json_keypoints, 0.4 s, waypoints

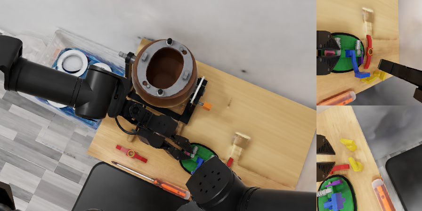R 249 -190 70, 8 -32 -94, 40 88 -27, 14. L 292 -62 32, -5 -77 -64, -100 7 0, 10. Camera 211 -4 884, 21 9 -97, 42 -91 0
{"right": {"points": [239.3, -151.5, 183.2, 241.8, -205.2, 74.6, 255.3, -175.6, 65.5]}, "left": {"points": [298.6, 30.7, 108.9, 276.9, -60.5, 32.5, 307.3, -62.6, 32.4]}}

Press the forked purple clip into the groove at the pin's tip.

{"right": {"points": [231.3, -160.8, 183.2, 227.1, -211.4, 73.1, 242.4, -181.7, 64.3]}, "left": {"points": [299.0, 30.9, 108.7, 282.3, -60.8, 32.5, 302.3, -62.2, 32.4]}}
